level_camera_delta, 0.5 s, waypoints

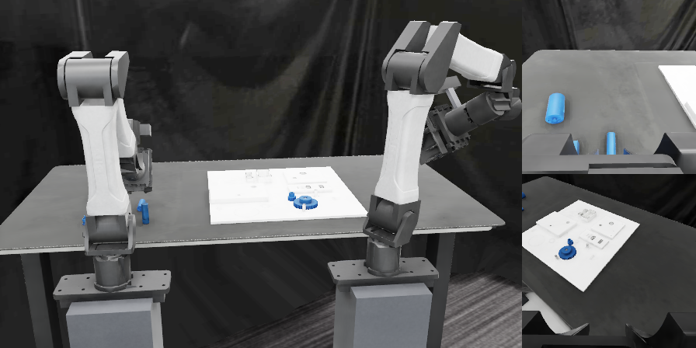R 387 339 1126, -53 58 62, 76 -1 65, 48. L -304 439 1187, -11 41 90, 99 0 12, 33. Camera 496, 0 32 95, 100 0 0

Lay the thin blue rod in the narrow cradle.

R500500500500500500501 L501514493495501499499
